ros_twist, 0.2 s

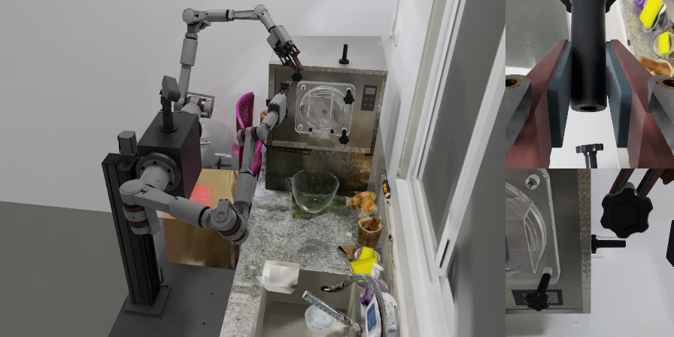R 502 103 858, 19 98 0, 0 0 100, 77. L 524 234 900, 57 -65 -51, -55 16 -82, 16. Base. Head 24 24. Camera 612 -1531 1631, -12 82 -56, 99 15 0

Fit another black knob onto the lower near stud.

right_twist: {linear: {x: 0.000, y: 0.000, z: 0.000}, angular: {x: 0.00, y: 0.00, z: 0.00}}
right_gripper: {position: 0.078}
left_twist: {linear: {x: -0.072, y: -0.074, z: -0.040}, angular: {x: -0.69, y: 0.47, z: 0.17}}
left_gripper: {position: 0.000}
cmd_vel: {linear: {x: 0.000, y: 0.000}, angular: {z: 0.00}}
head: {pan: 0.00, tilt: 0.00}
